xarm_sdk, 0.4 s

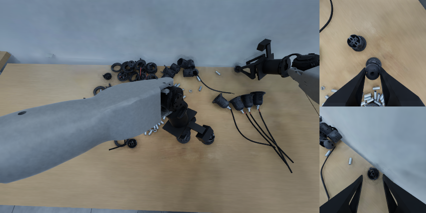R 715 -225 51, 55 50 -67, 67 -74 0, 49. L 388 44 59, -19 -36 -91, -83 55 -5, 36. Base. Head 0 62. Camera 247 121 573, 42 4 -91, 8 -100 -1
right.set_servo_cartesian([715.3, -225.4, 51.3, -179.7, -48.2, 42.0])
right.set_gripper_position(465)
left.set_servo_cartesian([387.5, 43.6, 59.3, -177.0, -23.7, -124.7])
left.set_gripper_position(335)
base.move(0.0, 0.0, 0.0)
head.move(0.0, 62.4)

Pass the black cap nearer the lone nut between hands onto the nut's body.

right.set_servo_cartesian([715.3, -225.5, 51.3, -179.7, -48.2, 41.9])
right.set_gripper_position(472)
left.set_servo_cartesian([386.6, 44.1, 55.4, -177.2, -23.6, -124.5])
left.set_gripper_position(209)
head.move(0.0, 62.5)
